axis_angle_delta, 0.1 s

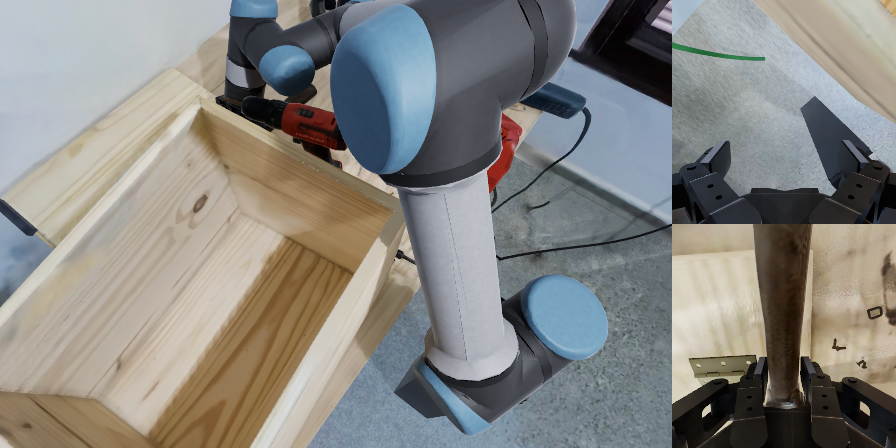R 656 -317 52, 2 38 -93, -100 8 1, 27. L 330 305 312, -2 1 -100, -67 -74 1, 85. Camera 163 1 799, 26 -35 -90, -80 -60 1

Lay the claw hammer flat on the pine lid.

right position: 0.0 0.0 0.0; rotation: 0.59 0.78 0.21 0.1; gripper: 0.5
